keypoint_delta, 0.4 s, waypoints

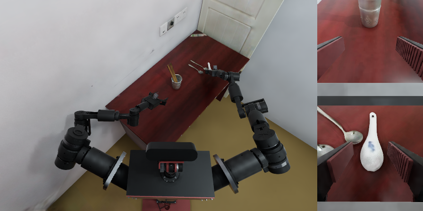R 431 1265 1037, -2 70 71, 100 -1 3, 58. L 2 1181 730, 48 58 66, 81 -1 -59, 84. Camera 1293, -2 88 48, 100 2 0

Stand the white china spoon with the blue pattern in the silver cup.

R500507499491500498500501502 L501500500502500499493500503
